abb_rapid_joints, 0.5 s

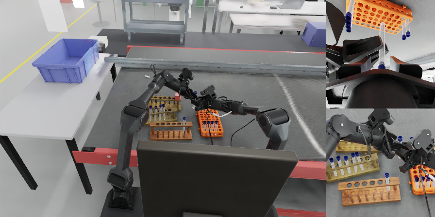R joints 19 93 -58 -65 -26 54, 424 -63 202, 68 66 -31, -69 72 1, 11. L joints -25 115 -115 -38 59 51, 420 -43 244, 26 -73 -63, 94 35 -2, 36. Camera -548 135 927, 78 -2 -63, -2 -100 0
T_ROB_R: MoveAbsJ [18.7,93.0,-58.3,-65.0,-25.6,53.8], vmax, fine, tool0;
T_ROB_R: g_MoveTo 11.4;
T_ROB_L: MoveAbsJ [-25.4,115.4,-115.1,-38.0,59.1,51.4], vmax, fine, tool0;
T_ROB_L: g_MoveTo 35.6;

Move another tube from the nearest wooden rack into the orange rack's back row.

T_ROB_R: MoveAbsJ [14.4,94.5,-59.9,-69.6,-28.8,56.5], vmax, fine, tool0;
T_ROB_R: g_MoveTo 4.3;
T_ROB_L: MoveAbsJ [-21.0,104.3,-86.1,-52.0,48.3,73.7], vmax, fine, tool0;
T_ROB_L: g_MoveTo 35.8;
